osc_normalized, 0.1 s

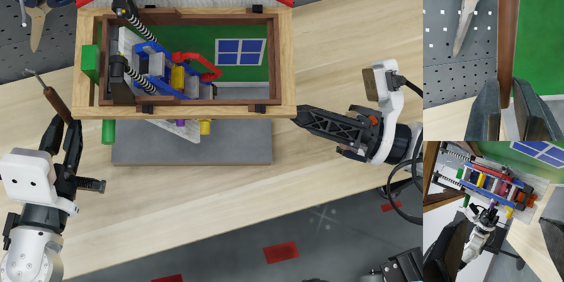R 290 -86 159, 47 87 14, 37 -6 -93, 66. L 351 173 155, 92 -37 -8, -37 -93 8, 12. Camera 116 59 791, 26 -6 -96, -24 -97 0

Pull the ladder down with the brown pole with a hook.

[0.000, 0.000, 0.000, 0.000, 0.000, 0.000, -0.63, 0.035, 0.031, 0.051, 0.060, -0.068, 0.075, 1.00]
